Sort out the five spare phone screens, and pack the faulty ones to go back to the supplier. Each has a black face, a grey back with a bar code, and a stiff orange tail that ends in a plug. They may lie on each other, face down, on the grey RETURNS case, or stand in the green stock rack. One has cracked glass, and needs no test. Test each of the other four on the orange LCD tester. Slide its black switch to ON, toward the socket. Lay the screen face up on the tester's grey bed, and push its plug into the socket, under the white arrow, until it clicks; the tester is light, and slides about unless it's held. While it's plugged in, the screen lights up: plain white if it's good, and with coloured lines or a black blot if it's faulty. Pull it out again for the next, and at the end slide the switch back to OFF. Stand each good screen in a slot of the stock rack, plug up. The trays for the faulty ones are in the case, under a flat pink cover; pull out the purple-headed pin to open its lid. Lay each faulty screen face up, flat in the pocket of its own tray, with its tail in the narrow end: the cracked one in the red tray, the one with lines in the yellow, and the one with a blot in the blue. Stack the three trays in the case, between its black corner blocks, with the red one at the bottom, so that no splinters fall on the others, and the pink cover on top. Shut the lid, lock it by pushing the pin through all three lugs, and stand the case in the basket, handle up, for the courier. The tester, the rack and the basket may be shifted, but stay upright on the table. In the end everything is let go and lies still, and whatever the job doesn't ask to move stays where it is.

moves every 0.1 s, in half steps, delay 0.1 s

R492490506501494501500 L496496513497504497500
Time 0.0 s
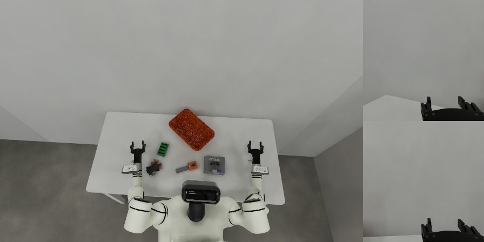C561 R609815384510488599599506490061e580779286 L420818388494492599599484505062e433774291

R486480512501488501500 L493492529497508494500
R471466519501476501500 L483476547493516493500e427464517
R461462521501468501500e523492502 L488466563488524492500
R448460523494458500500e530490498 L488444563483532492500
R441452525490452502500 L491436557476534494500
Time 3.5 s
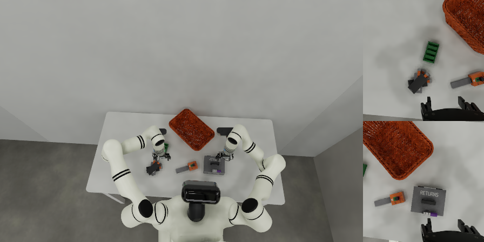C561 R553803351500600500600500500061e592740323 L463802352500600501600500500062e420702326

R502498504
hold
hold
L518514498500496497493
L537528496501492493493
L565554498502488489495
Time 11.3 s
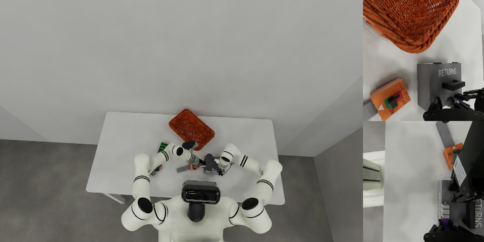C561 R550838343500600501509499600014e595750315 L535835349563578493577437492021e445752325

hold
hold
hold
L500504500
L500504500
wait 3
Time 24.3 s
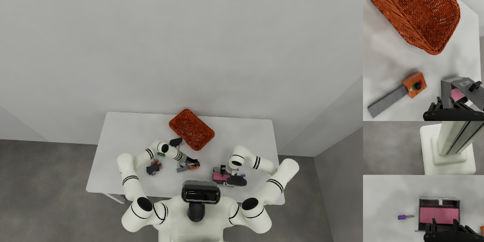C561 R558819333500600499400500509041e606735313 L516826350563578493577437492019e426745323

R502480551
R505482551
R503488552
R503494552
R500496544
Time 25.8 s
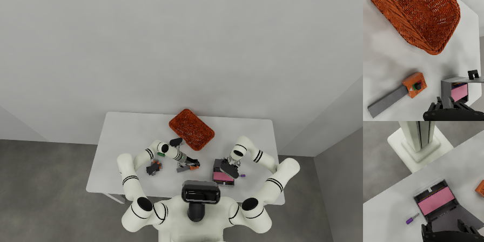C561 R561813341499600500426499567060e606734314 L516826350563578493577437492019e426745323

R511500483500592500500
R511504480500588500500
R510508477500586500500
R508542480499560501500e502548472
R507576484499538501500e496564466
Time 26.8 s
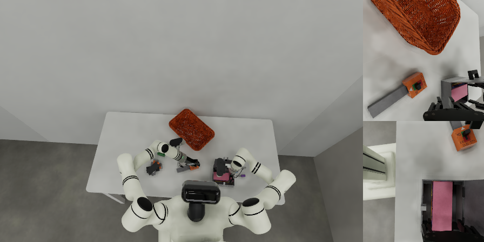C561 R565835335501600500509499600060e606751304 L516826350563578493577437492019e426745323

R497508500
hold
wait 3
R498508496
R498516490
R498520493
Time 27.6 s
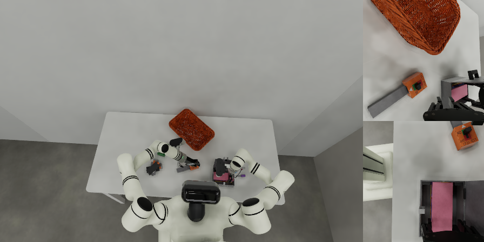C561 R564838335501600501509499600060e605752303 L516826350563578493577437492020e426745323

R499522499
R499514501
R500504497
R499500499501500501479
R500500500501500501479
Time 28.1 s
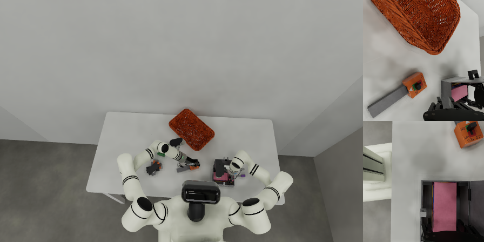C561 R564841335500600501510499600057e605754302 L516826350563578493577437492020e426745323

R503500500500500500486
R503500500500500500491
R503500500500500500491
R500500500500500500491
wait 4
R500486503
R500474506
R499458507
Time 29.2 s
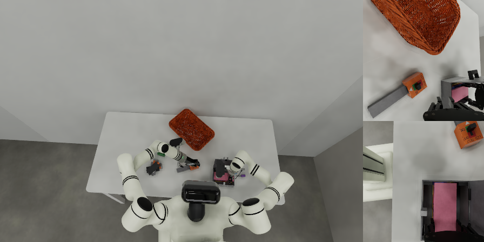C561 R564840335500600500510500600049e605753302 L516826350563578493577437492020e426745323

R500450506
R513442501
R525436496
R566458482500496500490
R598484474501494499490
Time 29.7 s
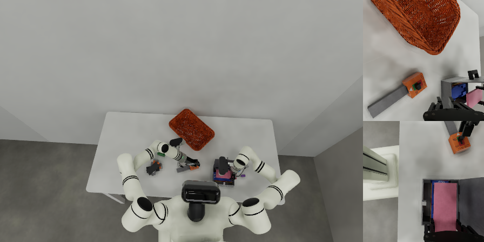C561 R567826335499600501508499600049e610746301 L516826350563578493577437492020e426745323

R625500463498496496490
R629500464499494499490
R620510464e532478410
R605522464499500499490e518490422
R561558472
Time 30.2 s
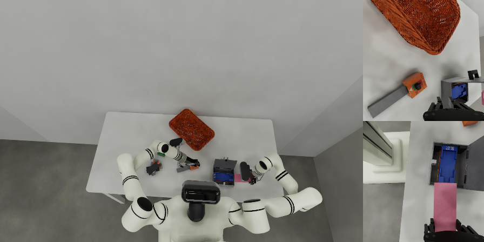C561 R596826328500600501500499600049e620739283 L516826350563578493577437492020e426745323

R532584486
R504588496
R496578499
R494556503
R494536503
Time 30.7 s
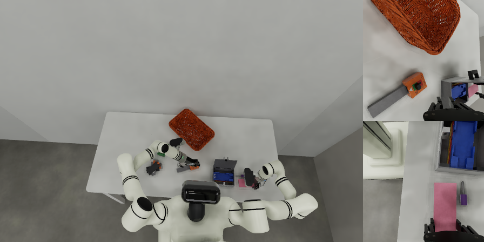C561 R603846325500600500501500600049e618747277 L516826350563578493577437492020e426745323

R497524506
R497522506
R499512504
R496504502
R497500503
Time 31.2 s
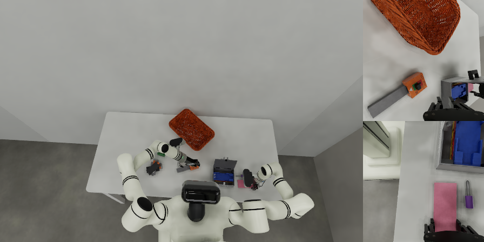C561 R603850325500600500501500600049e617750278 L516826350563578493577437492020e426745323

hold
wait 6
R500500500500500500514
R500500500500500500510
R500500500500500500507
hold
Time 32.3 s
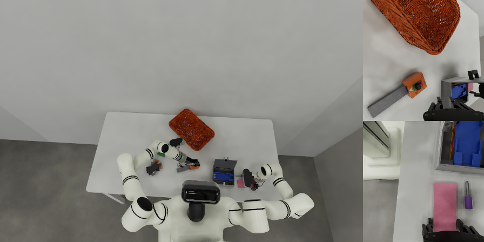C561 R603850326500600501501499600058e617750278 L516826350563578493577437492020e426745323

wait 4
R501490501
R502478504
R499460507
R496450507
R478438509
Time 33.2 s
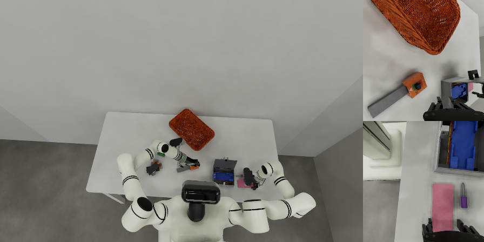C561 R602845326499600500501500600058e618748279 L516826350563578493577437492020e426745323

R459428511
R421450520501504499500
R396478524501508499500
R376494527501504501500
R375496531501504501500
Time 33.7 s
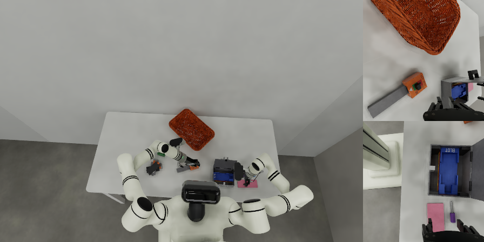C561 R584834330500600500507500600058e616747288 L516826350563578493577437492020e426745323

R392504528e439550566
R413508523501500501500e441544549
R451518512
R478526506
R496518502
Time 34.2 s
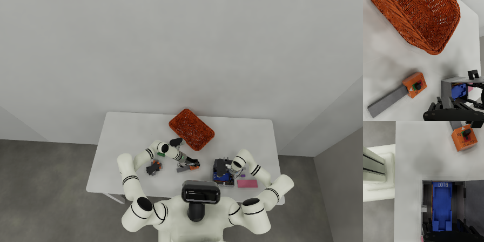C561 R564836335500600501510499600058e604756300 L516826350563578493577437492020e426745323

R497506500
hold
hold
R501510499
R503522497
R501522496
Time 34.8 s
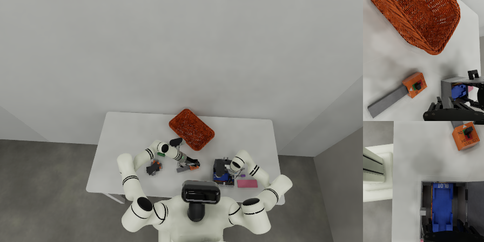C561 R564839335500600501510499600058e603758300 L516826350563578493577437492020e426745323

R501518499
R500514500
R500514500
R500508500
hold
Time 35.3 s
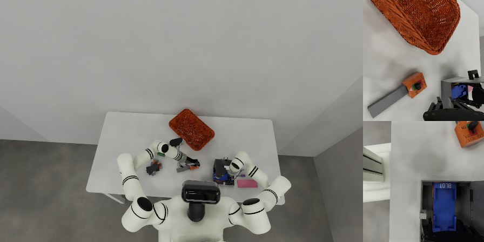C561 R564843335500600501510499600058e602759299 L516826350563578493577437492020e426745323

R501500499500500500482
R501500499500500500482
R500500500500500500488
R501500501500500500491
R501500501500500500491
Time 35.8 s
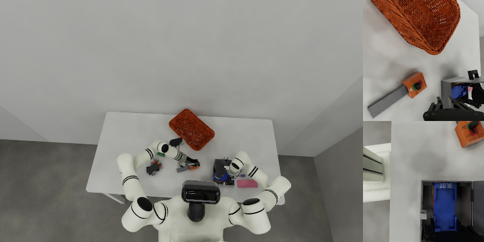C561 R564843335500600501510499600049e602759299 L516826350563578493577437492020e426745323

R500500500500500500491
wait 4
R501488501 L485494510
R502476504 L470490521
R499468507 L442494539
R497466506 L424500547
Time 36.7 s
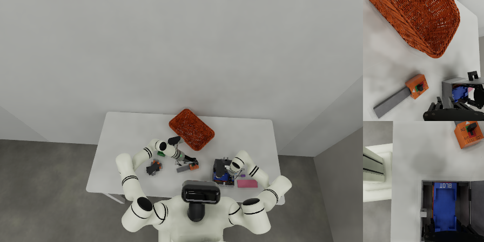C561 R564840335500600501509500600049e603758300 L512825353563577493577437491020e425744323

R479456505 L425504545
R462448503500496500490 L438504535
R424464506500484500490 L460506523
R400486505500476500490 L474508517
R374496506501470501490 L493502504
